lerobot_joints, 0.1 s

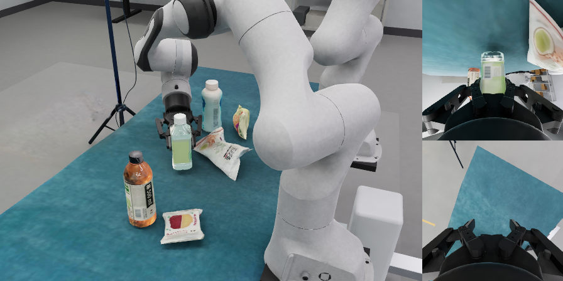R joints -26 -5 -3 -130 0 125 -9, 442 -497 260, 0 0 -100, -91 -42 0, 85. L joints -34 49 -11 -88 23 72 -36, 379 14 84, -43 80 -43, -88 -47 1, 52. Camera -52 902 689, 31 -80 -52, -93 -36 0
{"right_j1.pos": -25.8, "right_j2.pos": -4.7, "right_j3.pos": -3.4, "right_j4.pos": -129.9, "right_j5.pos": -0.2, "right_j6.pos": 125.3, "right_j7.pos": -9.0, "right_grip.pos": 100, "left_j1.pos": -33.6, "left_j2.pos": 49.3, "left_j3.pos": -11.2, "left_j4.pos": -87.8, "left_j5.pos": 23.4, "left_j6.pos": 71.7, "left_j7.pos": -35.7, "left_grip.pos": 62}

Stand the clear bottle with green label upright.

{"right_j1.pos": -25.8, "right_j2.pos": -4.7, "right_j3.pos": -3.4, "right_j4.pos": -129.9, "right_j5.pos": -0.2, "right_j6.pos": 125.3, "right_j7.pos": -9.0, "right_grip.pos": 100, "left_j1.pos": -33.8, "left_j2.pos": 50.4, "left_j3.pos": -10.9, "left_j4.pos": -87.1, "left_j5.pos": 23.6, "left_j6.pos": 71.9, "left_j7.pos": -36.1, "left_grip.pos": 15}
